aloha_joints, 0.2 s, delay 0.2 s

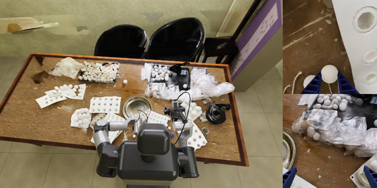R joints -11 -7 -6 -139 -14 86 -93, 442 -212 232, 82 13 -56, 17 -99 2, 103. L joints -55 37 -72 -111 53 87 41, 242 74 26, 1 0 -100, -60 -80 0, 24. Camera -90 9 1426, 48 3 -88, 1 -100 -2
[-0.967, 0.647, -1.264, -1.930, 0.932, 1.515, 0.721, 0.24, -0.190, -0.124, -0.097, -2.427, -0.238, 1.506, -1.629, 1.00]

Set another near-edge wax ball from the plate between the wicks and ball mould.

[-0.961, 0.639, -1.271, -1.919, 0.921, 1.508, 0.720, 0.38, -0.190, -0.124, -0.097, -2.427, -0.238, 1.506, -1.629, 1.00]
